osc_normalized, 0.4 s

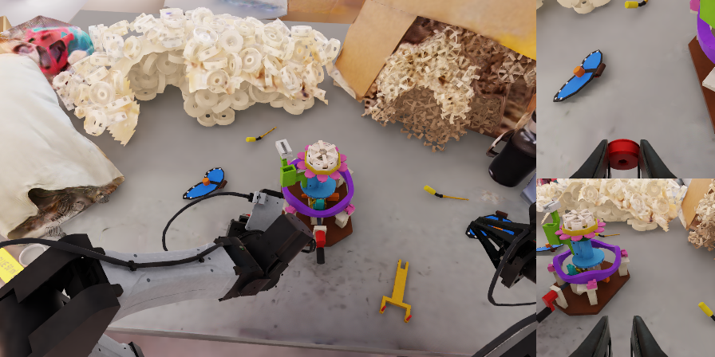R 295 -326 227, 74 63 -21, 64 -77 -5, 16. L 323 80 116, 82 27 -50, 11 -94 -33, 20. Camera -66 -12 752, 62 8 -78, 13 -99 0

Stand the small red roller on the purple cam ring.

[0.000, 0.000, 0.000, 0.000, 0.000, 0.000, 0.67, 0.073, -0.273, 0.036, -0.112, -0.139, -0.053, 1.00]
